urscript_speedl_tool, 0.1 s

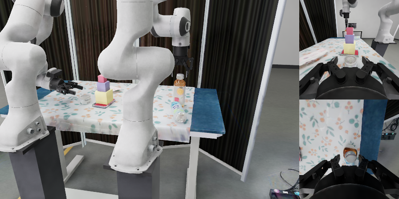R 158 335 1210, 1 100 0, 98 -1 -19, 66. L -415 445 1277, 96 23 -18, -19 0 -98, 85. Camera 519, 0 37 93, 100 0 0

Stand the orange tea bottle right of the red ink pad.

speedl(in_tool([0.003, -0.001, 0.009, 0.00, 0.00, 0.00]), a=5) # right
rq_move(70) # right
speedl(in_tool([0.032, -0.005, -0.033, 0.00, 0.00, 0.00]), a=5) # left
rq_move(0) # left
